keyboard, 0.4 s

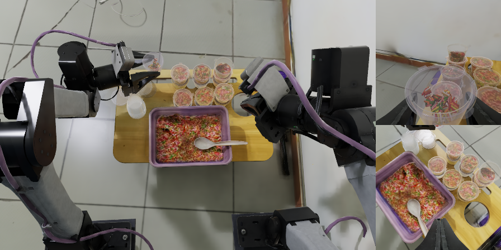R 126 486 195, -52 75 41, 62 1 78, 0. L -82 603 349, 94 9 32, 32 1 -95, 44. Camera 727, 2 95 30, 100 -2 0

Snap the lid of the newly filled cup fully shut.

L> x1
